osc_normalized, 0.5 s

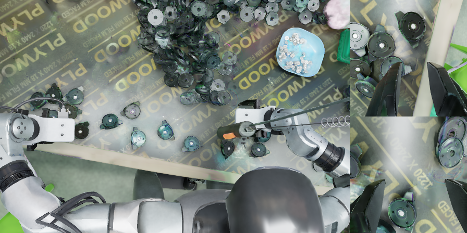R 227 -104 56, 8 35 -93, 99 6 11, 63. L 142 370 76, 2 -32 -95, -100 -7 0, 28. Camera 130 207 874, 10 -15 -98, 9 -98 16

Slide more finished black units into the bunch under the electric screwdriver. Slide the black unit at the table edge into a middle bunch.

[0.005, 0.515, 0.075, 0.303, 0.074, -0.182, -0.53, 0.000, 0.000, 0.000, 0.000, 0.000, 0.000, 0.34]
